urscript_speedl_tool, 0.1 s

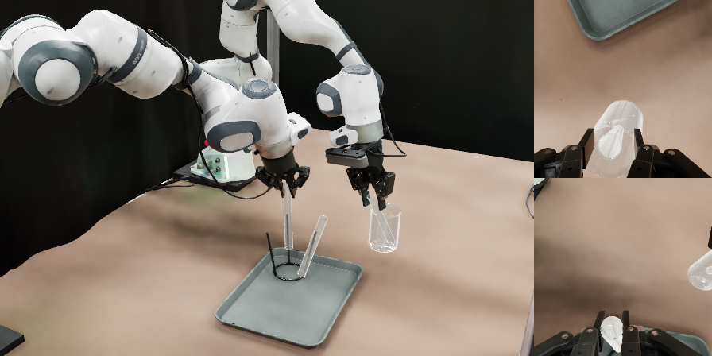R 52 581 1317, 20 86 46, 96 -9 -25, 20. L 275 631 1356, 18 98 -4, -65 15 75, 47. Camera 767, 0 38 92, 100 0 0

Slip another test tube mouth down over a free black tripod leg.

speedl(in_tool([-0.019, 0.002, 0.022, 0.00, 0.00, 0.00]), a=5) # right
rq_move(255) # right
speedl(in_tool([0.000, 0.000, 0.000, 0.00, 0.00, 0.00]), a=5) # left
rq_move(121) # left
